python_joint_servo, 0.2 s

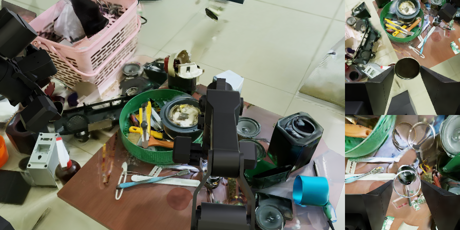R joints 26 128 110 -66 0 0, 413 -110 68, 11 5 -99, 44 -90 0, 47. L joints -24 69 78 -71 0 0, 247 199 249, 44 -20 -87, -42 -91 0, 43. Camera -63 -294 769, 59 37 -72, 53 -85 0
right.servo_j([0.450, 2.226, 1.921, -1.149, 0.003, -0.003])
right.gripper.move(0.047)
left.servo_j([-0.423, 1.198, 1.363, -1.232, 0.005, 0.005])
left.gripper.move(0.043)

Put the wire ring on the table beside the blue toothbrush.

right.servo_j([0.462, 2.214, 1.889, -1.131, 0.003, 0.000])
right.gripper.move(0.044)
left.gripper.move(0.037)
